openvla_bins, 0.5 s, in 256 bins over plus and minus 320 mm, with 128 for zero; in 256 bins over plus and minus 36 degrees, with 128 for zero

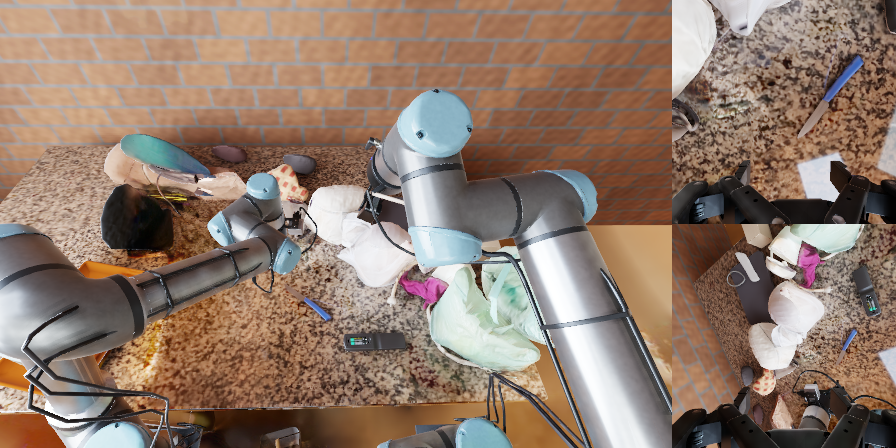R 70 -67 673, -14 15 98, -36 91 -19, 87. L -179 103 1048, -2 64 77, -3 77 -64, 87. Camera 998, 2 -64 -77

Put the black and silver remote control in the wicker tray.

128 128 128 128 128 128 255 174 157 117 128 124 123 255
